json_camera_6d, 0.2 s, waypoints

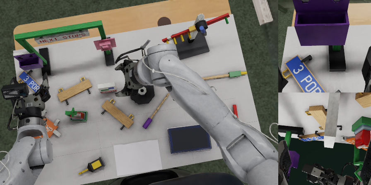R -61 -34 1097, -51 14 85, 18 98 -6, 76. L -340 -47 1091, -16 -90 41, 99 -16 3, 82. Camera 1186, 0 -17 -99
{"right": {"position": [-0.061, -0.034, 1.097], "rotation": [0.842, -0.124, 0.524, 0.179, 0.982, -0.056], "gripper": 0.076}, "left": {"position": [-0.340, -0.047, 1.091], "rotation": [-0.043, -0.414, -0.909, 0.986, -0.162, 0.028], "gripper": 0.082}}

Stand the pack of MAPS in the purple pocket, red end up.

{"right": {"position": [-0.052, -0.036, 1.108], "rotation": [0.852, -0.097, 0.515, 0.171, 0.980, -0.099], "gripper": 0.076}, "left": {"position": [-0.340, -0.047, 1.091], "rotation": [-0.043, -0.414, -0.909, 0.986, -0.162, 0.027], "gripper": 0.082}}
